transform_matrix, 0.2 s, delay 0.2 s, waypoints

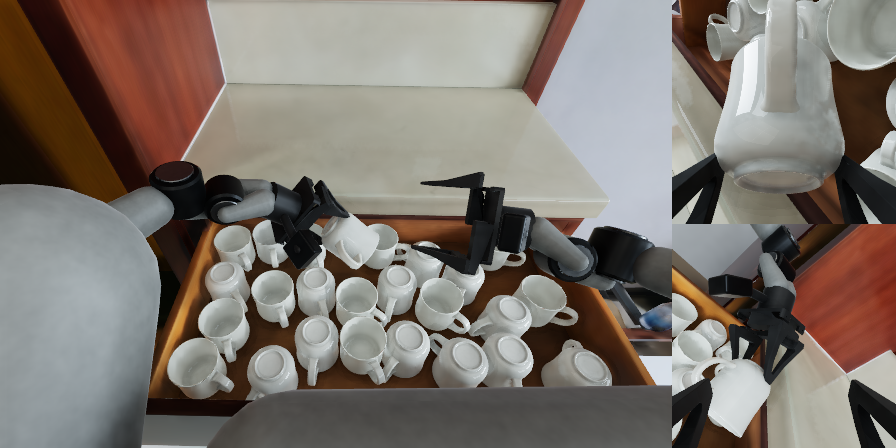R 396 -75 296, 22 98 -2, 63 -13 77, 88. L 469 56 199, 20 -72 -66, -19 63 -75, 67. Base. Camera 64 57 624, 70 -2 -72, -1 -100 1
right matrix: -0.747 0.628 0.218 0.396 0.180 -0.125 0.976 -0.075 0.640 0.768 -0.019 0.296; gripper: 0.088
left matrix: -0.962 -0.191 0.196 0.469 -0.274 0.633 -0.724 0.056 0.014 -0.750 -0.661 0.199; gripper: 0.067
base: 0.000 0.000 0.000

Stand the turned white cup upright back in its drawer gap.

right matrix: -0.785 0.580 0.217 0.395 0.214 -0.075 0.974 -0.064 0.581 0.811 -0.065 0.299
left matrix: -0.938 -0.276 0.211 0.464 -0.331 0.525 -0.784 0.056 0.105 -0.805 -0.584 0.211; gripper: 0.027
